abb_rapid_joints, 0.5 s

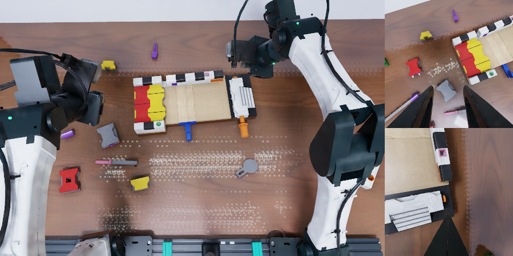R joints 11 128 115 -57 -20 -75, 496 -103 129, 27 39 -88, 96 -7 26, 0. L joints 8 77 70 -49 11 22, 344 276 232, 60 -8 -79, -25 -96 -9, 39. Camera 54 30 794, 35 2 -93, 0 -100 -2
T_ROB_R: MoveAbsJ [11.3,127.6,115.1,-56.9,-19.9,-75.2], vmax, fine, tool0;
T_ROB_R: g_MoveTo 0.0;
T_ROB_L: MoveAbsJ [8.0,77.0,70.3,-48.6,11.1,22.2], vmax, fine, tool0;
T_ROB_L: g_MoveTo 38.6;

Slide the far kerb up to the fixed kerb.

T_ROB_R: MoveAbsJ [12.8,137.6,126.7,-60.8,-23.4,-82.7], vmax, fine, tool0;
T_ROB_L: MoveAbsJ [13.0,60.9,57.2,-45.3,4.1,9.4], vmax, fine, tool0;
T_ROB_L: g_MoveTo 38.8;
